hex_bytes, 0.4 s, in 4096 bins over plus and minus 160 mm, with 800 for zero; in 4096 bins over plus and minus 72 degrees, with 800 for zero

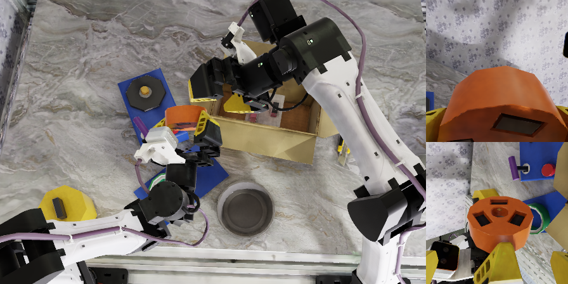R -16 651 320, -75 65 -11, 63 76 15, 92. L -70 703 307, 6 -6 100, 87 -50 -8, 80. Camera 935, -2 94 35, 100 2 0

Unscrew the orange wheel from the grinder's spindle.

7FA8038038047FE8030198038017FD8027FC7FD91F
